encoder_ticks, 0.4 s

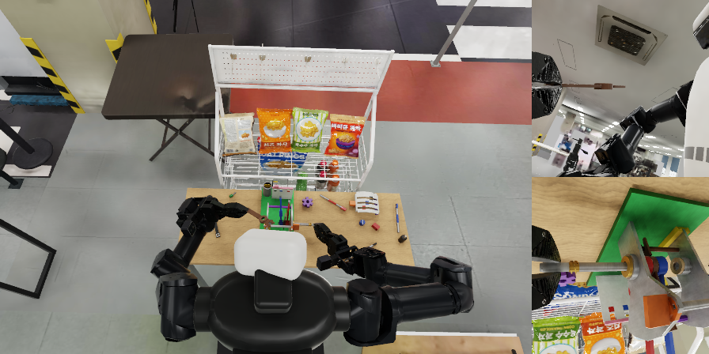R joints 135 -100 -77 -126 10 22 -26, 387 -205 76, 77 47 -43, 50 -3 87, 11. L joints -27 23 -36 -61 68 -89 -103, 356 84 310, -17 -92 36, -37 -28 -89, 4. Camera -112 20 1347, 50 -1 -86, 0 -100 1
3582,907,1170,616,2161,2296,1755,11,1743,2311,1637,1353,2818,1032,877,4

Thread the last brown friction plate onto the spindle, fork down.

3582,907,1170,616,2161,2296,1755,0,1726,2315,1639,1349,2796,1031,869,0
